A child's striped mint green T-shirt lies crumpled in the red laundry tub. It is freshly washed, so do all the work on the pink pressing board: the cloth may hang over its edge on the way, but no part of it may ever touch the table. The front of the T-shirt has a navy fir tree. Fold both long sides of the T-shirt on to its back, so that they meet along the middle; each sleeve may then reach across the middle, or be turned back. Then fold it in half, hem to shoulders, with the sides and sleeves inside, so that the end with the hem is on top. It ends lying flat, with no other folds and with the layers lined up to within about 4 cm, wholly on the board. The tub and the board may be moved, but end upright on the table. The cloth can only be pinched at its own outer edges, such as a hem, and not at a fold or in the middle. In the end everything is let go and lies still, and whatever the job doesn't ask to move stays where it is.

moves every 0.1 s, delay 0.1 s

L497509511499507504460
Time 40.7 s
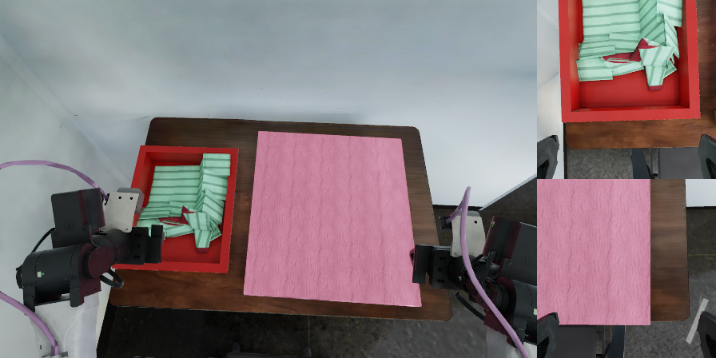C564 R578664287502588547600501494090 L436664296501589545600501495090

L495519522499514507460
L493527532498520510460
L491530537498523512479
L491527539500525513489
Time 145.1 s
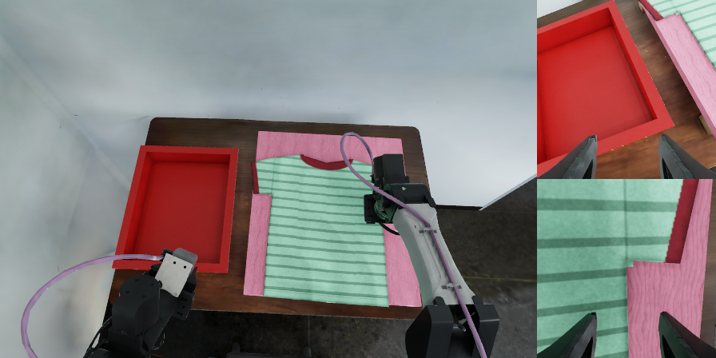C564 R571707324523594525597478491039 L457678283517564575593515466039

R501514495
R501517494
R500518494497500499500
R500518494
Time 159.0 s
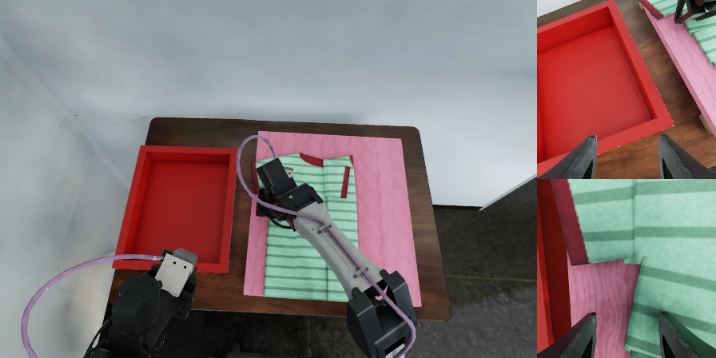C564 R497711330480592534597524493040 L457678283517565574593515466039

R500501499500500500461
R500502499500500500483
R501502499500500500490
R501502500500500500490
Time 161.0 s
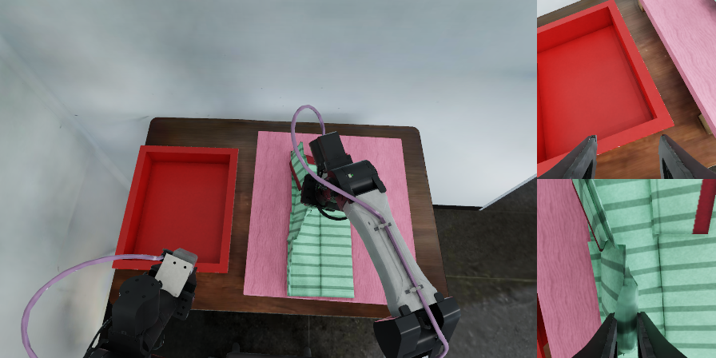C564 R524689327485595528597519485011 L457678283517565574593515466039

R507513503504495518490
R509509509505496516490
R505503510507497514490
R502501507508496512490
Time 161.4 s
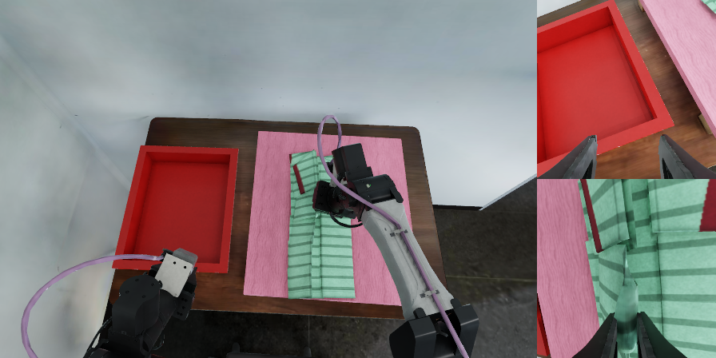C564 R528697326469591528593535486011 L457678283517565574593515466039

R501498506507496510490
R502496506507497508490
R503497506505498507490
R504498504504498506490
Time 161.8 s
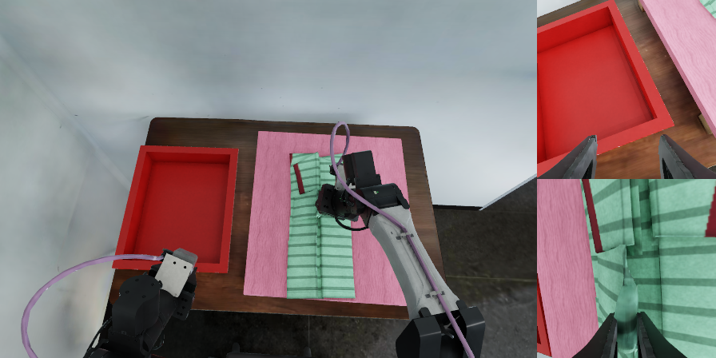C564 R528699327462587531589543489011 L457678283517565574593515466039

R505499503504498505490
R506501502503498505490
R505500500503498504490
R504499501502498502490
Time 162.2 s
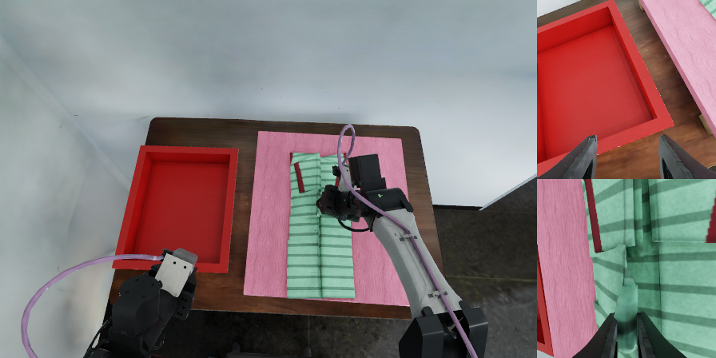C564 R529700327457584533587548490011 L457678283517565574593515466039

R504498500
R504497500
R504497499
R504498499
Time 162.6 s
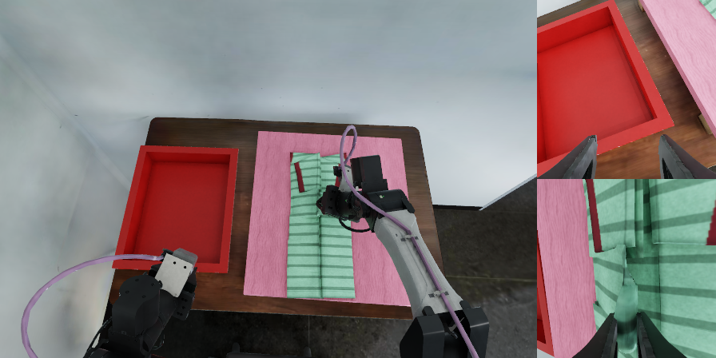C564 R529700327456584533587549491011 L457678283517565574593515466039

R504498499
R502498499
R501498499
R500498498
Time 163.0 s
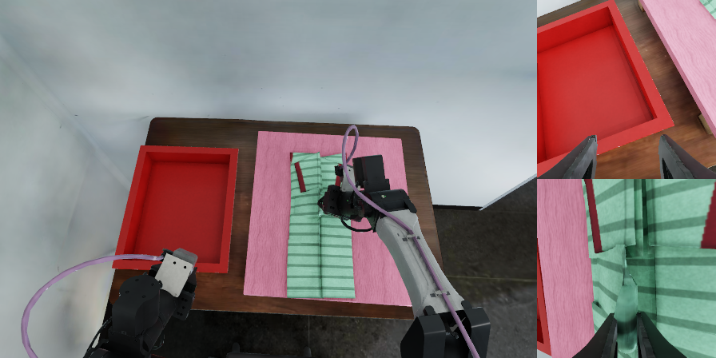C564 R530700327456584533587549492011 L457678283517565574593515466039

R500498499
hold
hold
hold
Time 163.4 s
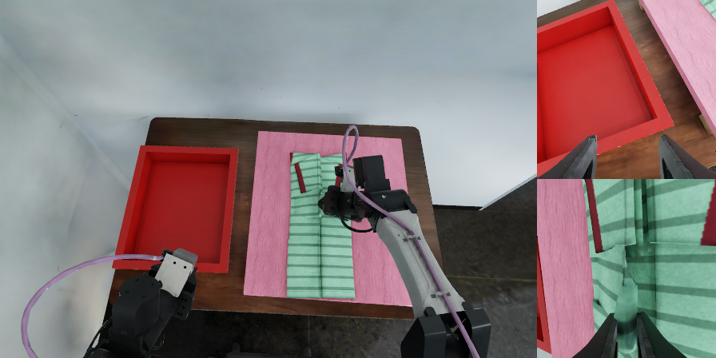C564 R530700327456584533587549492011 L457678283517565574593515466039

hold
R500499501500500500530
R500499501500500500530
R500499501501500500523
hold
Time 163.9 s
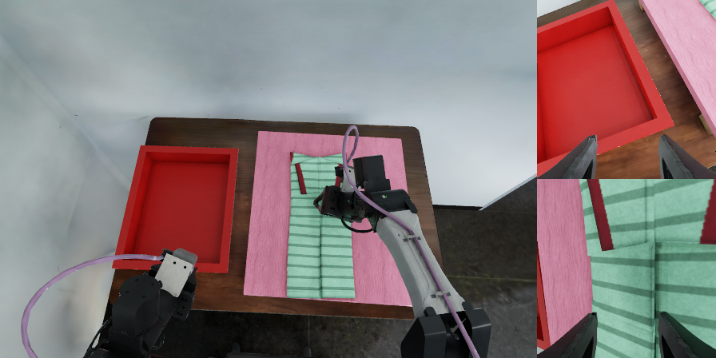C564 R530700327456584532587549491040 L457678283517565574593515466039

R499499501
hold
hold
hold
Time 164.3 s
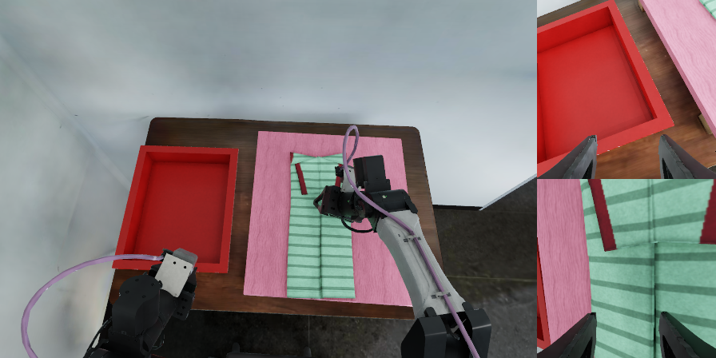C564 R530699327456584533587549492040 L457678283517565574593515466039

hold
hold
hold
R509485489499497499500
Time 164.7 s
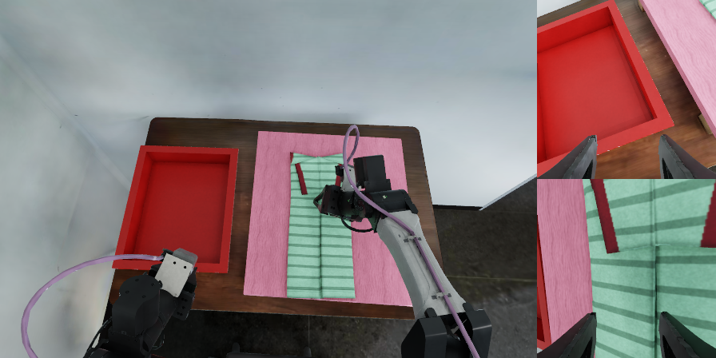C564 R530699327456583534587549492040 L457678283517565574593515466039

R519469479500493498500
R519468472500486497500
R514473471502480496500
R504488470501475495500
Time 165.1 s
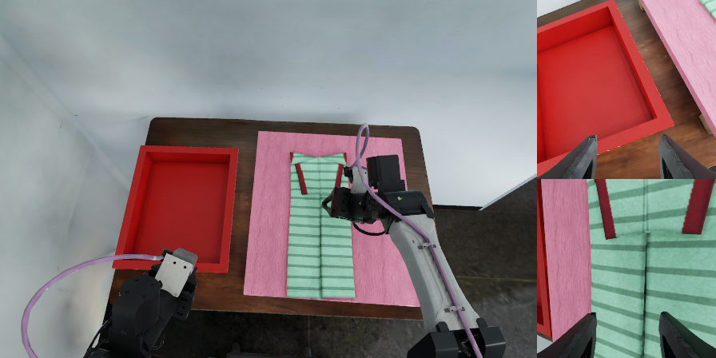C564 R536691322456583533588547501040 L457678283517565574593515466039

R501502468498472494500
R500504469498471495500
R501502471500471496500
R501502471501471497500
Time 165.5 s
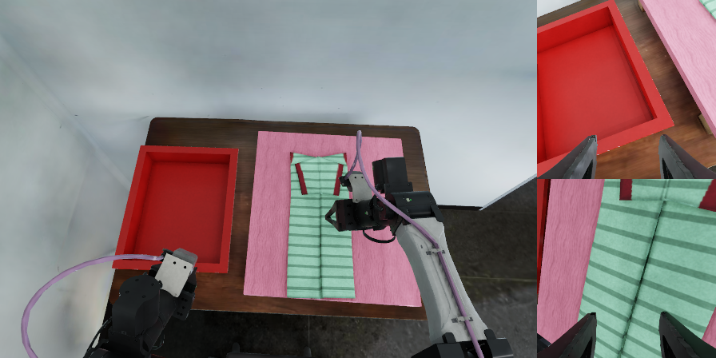C564 R536691313454586521588541525040 L457678283517565574593515466039

R501502471501471498500
R501501470501471499500
R501500469500471500500
R501500467500471501500
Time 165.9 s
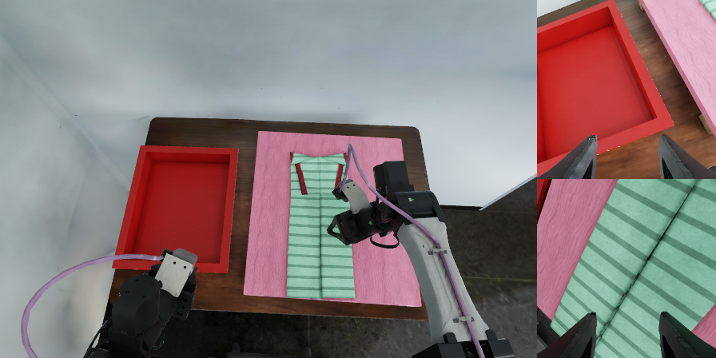C564 R537692306452587511579537550040 L457678283517565574593515466039

R501500466500471502500
R501500466500471503500
R501501464500472504500
R501502463499472505500
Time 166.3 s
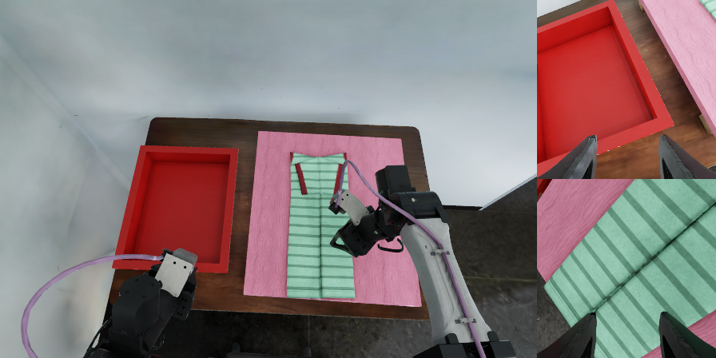C564 R538692298450587502562534571040 L457678283517565574593515466039

R500502462499472506500
R500501463499472508500
R500501462499472509500
R500502460498472510500
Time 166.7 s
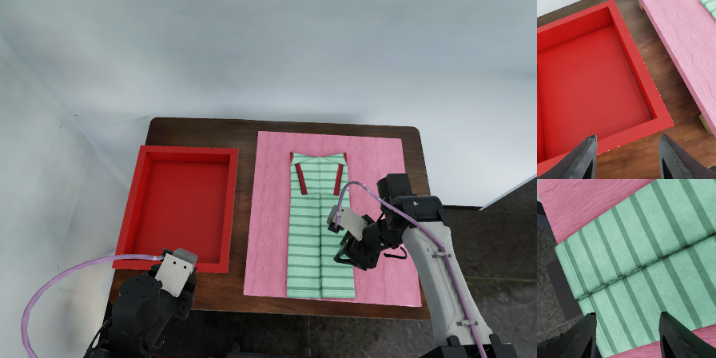C564 R539694290448585492539532586040 L457678283517565574593515466039

R500504458497473510500
R499508460494478509500
R499510464492484507500
R499509470491489506500
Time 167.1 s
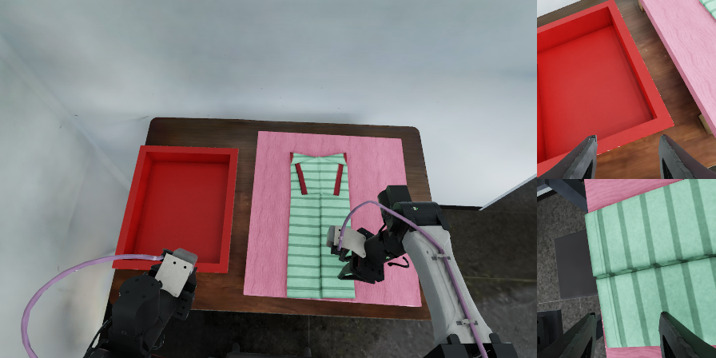C564 R540697281446582480516533593040 L457678283517565574593515466039

R499507474491493505500
R499504477491495504500
R499503479491496503500
R498502482491497503500
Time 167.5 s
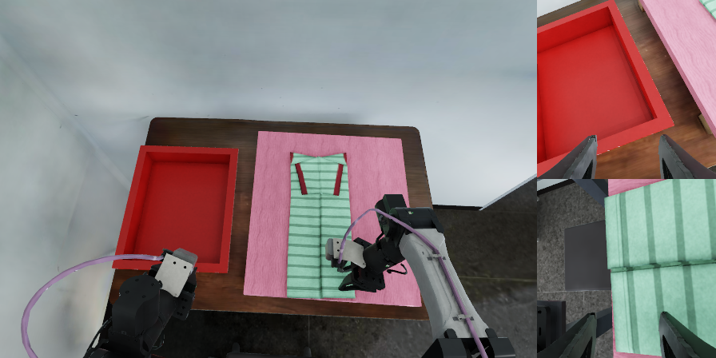C564 R540700277446580474508535593040 L457678283517565574593515466039

R499502482491498503500
R499503482490498503500
R499503482490498502500
R498500485491499502500
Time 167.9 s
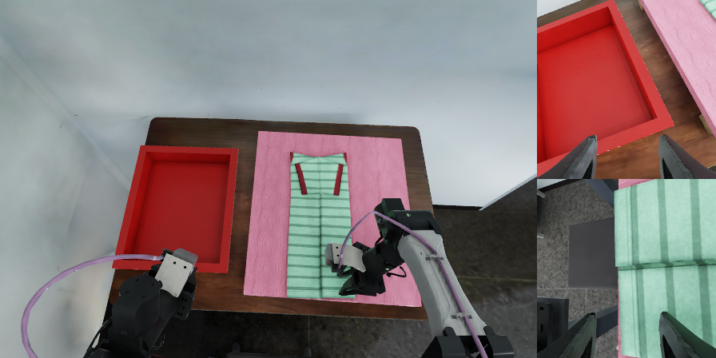C564 R540702275446580472506537593040 L457678283517565574593515466039

R498499487492500502500
R498498488492500502500
R498498488492500502500
R498498489492501502500
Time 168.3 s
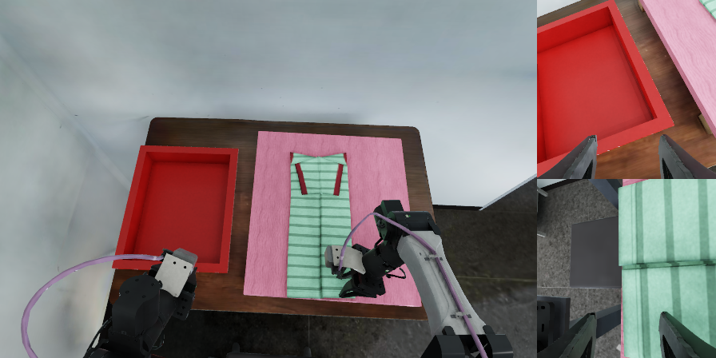C564 R540702274446579471504537593040 L457678283517565574593515466039

R498498489492501501500
R499498490492501501500
R499498491493501501500
R499499494494501501500
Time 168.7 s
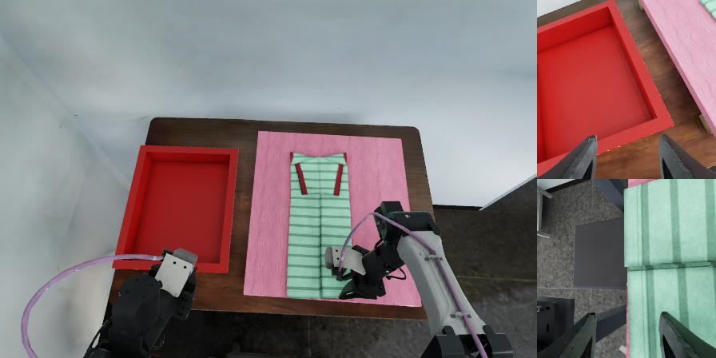C564 R540702273446578469504540592040 L457678283517565574593515466039

R500500496496500500500
hold
hold
hold
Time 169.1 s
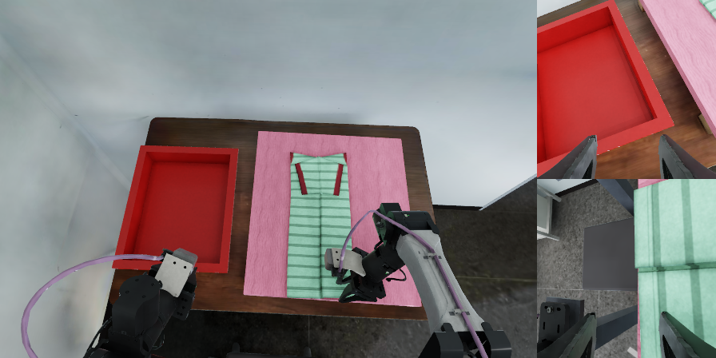C564 R540701271445576465504544590040 L457678283517565574593515466039

R501501502
R501501502
R501500502
hold
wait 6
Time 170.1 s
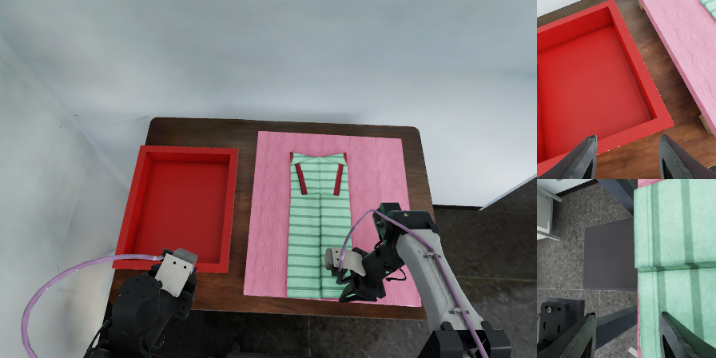C564 R540701271445576465504544590040 L457678283517565574593515466039

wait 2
R500505498
R500508496
R500511494
R500511493
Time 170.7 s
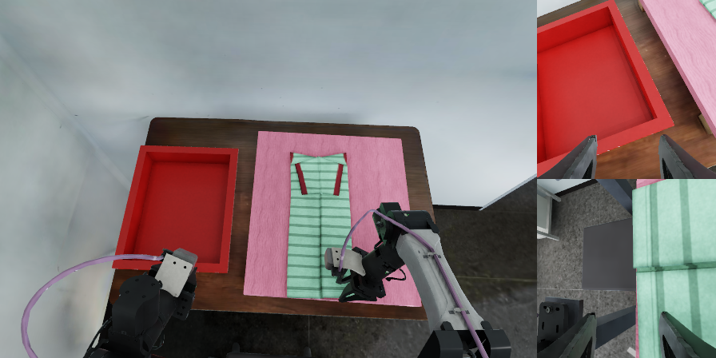C564 R540702271445576465504544590040 L457678283517565574593515466039

R500511495
R500511497
R500511497
R500510498
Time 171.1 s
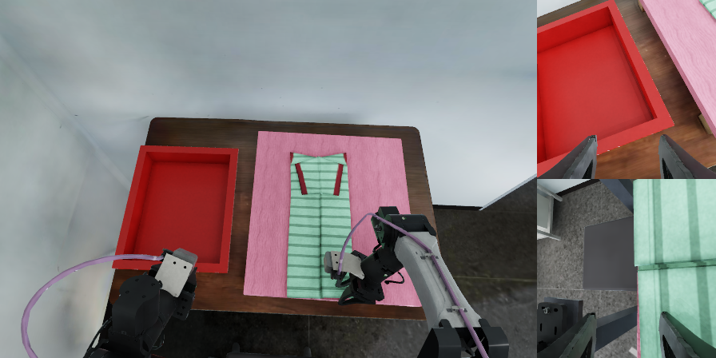C564 R540705270445576465504545589040 L457678283517565574593515466039

R500508498
R500505498
R500504498
R500504497
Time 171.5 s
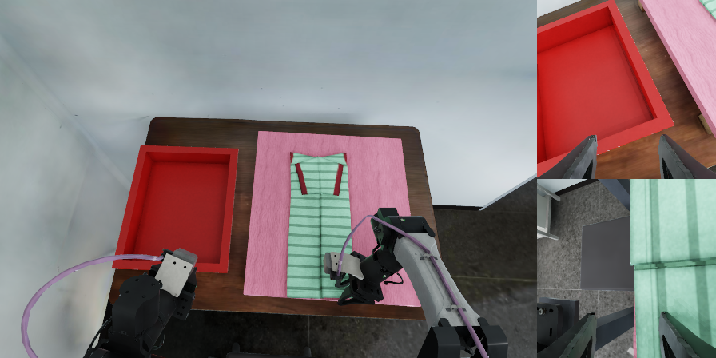C564 R540706270445576465504544590040 L457678283517565574593515466039

R500503497
R500502497
hold
hold
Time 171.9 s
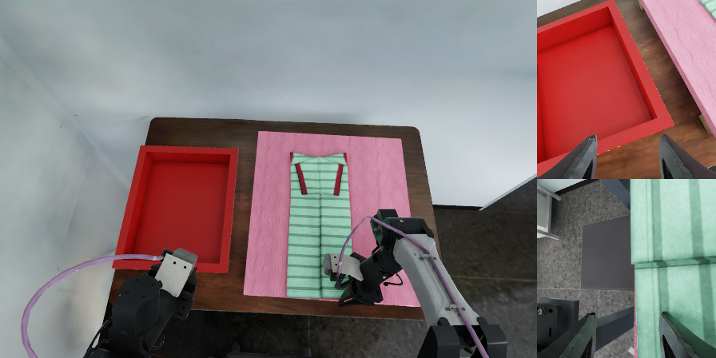C564 R540707269445576465504544590040 L457678283517565574593515466039

hold
hold
R500499498500501500477
R500500496500501500477
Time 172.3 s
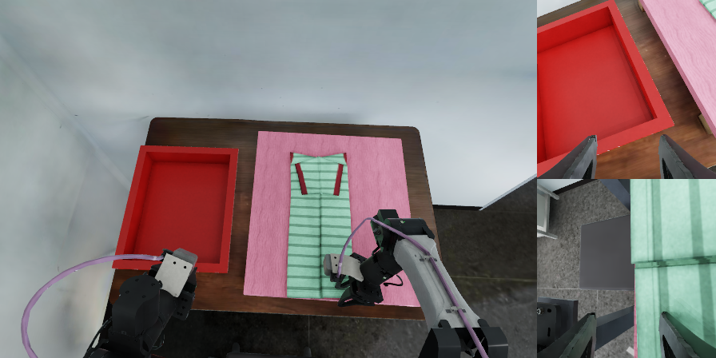C564 R540707269445576466504543590035 L457678283517565574593515466039

R500502497500500500488
R499504499
R500505500
R500507500
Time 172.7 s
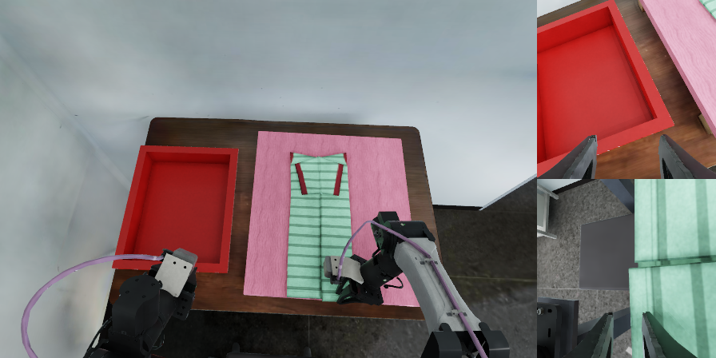C564 R540708268445577466504543590018 L457678283517565574593515466039

R500505501
R500504501
R500503501
R500502500
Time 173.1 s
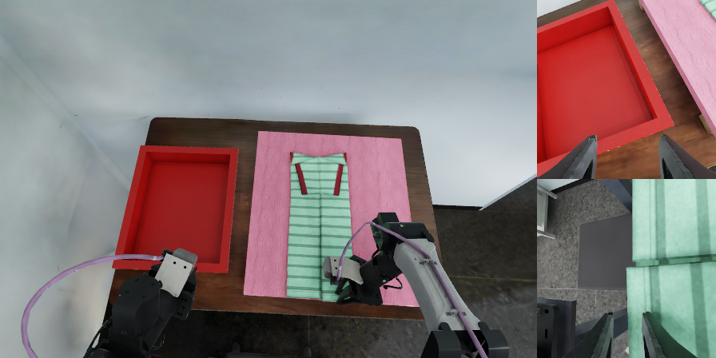C564 R540709268445577467504542591018 L457678283517565574593515466039

R500502500
R500502500
R500502500
R500502500
R500502500
hold
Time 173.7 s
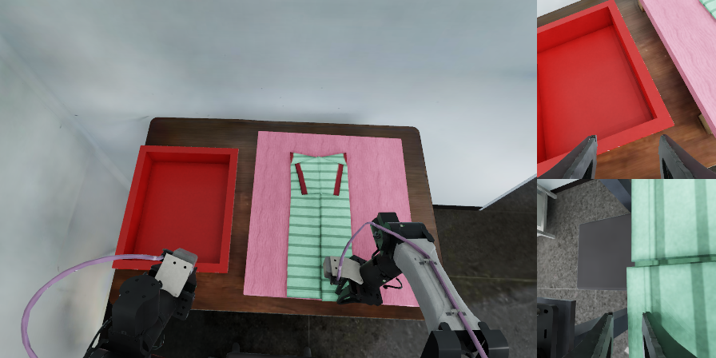C564 R540709268445577467504542590018 L457678283517565574593515466039

hold
hold
R500502500499501500482
R500504500500501500482
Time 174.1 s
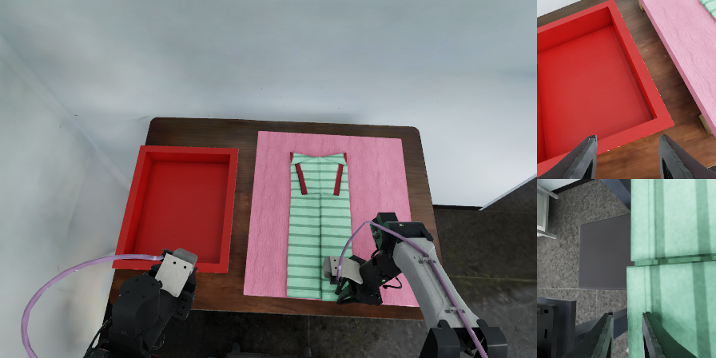C564 R540709268445576466504543590011 L457678283517565574593515466039

R500504500500500500490
R499502500500500500490
R499501501500500500490
hold
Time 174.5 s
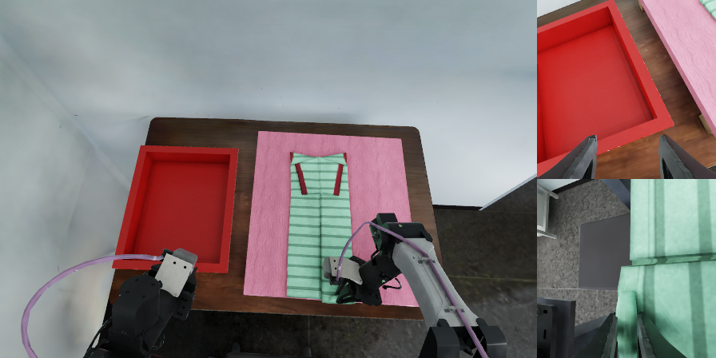C564 R540710268445576466504543590011 L457678283517565574593515466039

R500489500508501500490
R500478499515501500490
R500467498522500500490
R500459498526500500490
R500460497526501500490
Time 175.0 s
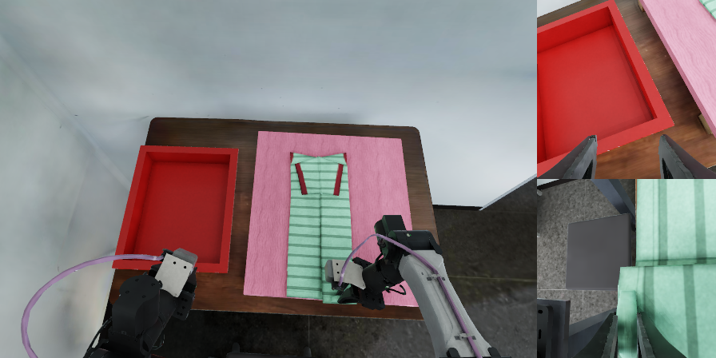C564 R540702268445581481504526596011 L457678283517565574593515466039

R500463496524501500490
R499464496523500499490
R499463497523500499490
R499461497524500499490
